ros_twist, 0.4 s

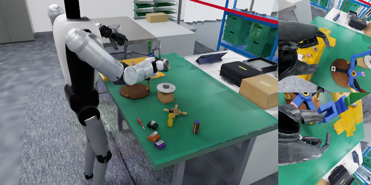R 533 -10 201, 2 88 -48, 99 -9 -14, 36, tips 74 131 69, 41 135 144, 26 99 68, 2 107 71, -20 113 68. L 397 245 248, -1 -72 -70, -97 18 -18, 61, tips 59 -114 105, 4 -148 153, -8 -97 68, -29 -99 69, -49 -97 67. Camera -161 -1176 768, 38 77 -51, 90 -44 0

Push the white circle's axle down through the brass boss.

right_twist: {linear: {x: 0.001, y: -0.020, z: 0.010}, angular: {x: 0.00, y: 0.00, z: 0.00}}
right_gripper: {position: 0.040}
right_thumb: {thumb_x: 0.000, thumb_y: 0.000, thumb_z: 0.000}
right_index: {index_x: 0.000, index_y: 0.000, index_z: 0.000}
right_middle: {middle_x: 0.000, middle_y: 0.000, middle_z: 0.000}
right_ring: {ring_x: 0.000, ring_y: 0.000, ring_z: 0.000}
right_little: {little_x: 0.000, little_y: 0.000, little_z: 0.000}
left_twist: {linear: {x: 0.000, y: 0.000, z: 0.000}, angular: {x: 0.00, y: 0.00, z: 0.00}}
left_gripper: {position: 0.065}
left_thumb: {thumb_x: 0.000, thumb_y: 0.000, thumb_z: 0.000}
left_index: {index_x: 0.000, index_y: 0.000, index_z: 0.000}
left_middle: {middle_x: 0.000, middle_y: 0.000, middle_z: 0.000}
left_ring: {ring_x: 0.000, ring_y: 0.000, ring_z: 0.000}
left_little: {little_x: 0.000, little_y: 0.000, little_z: 0.000}
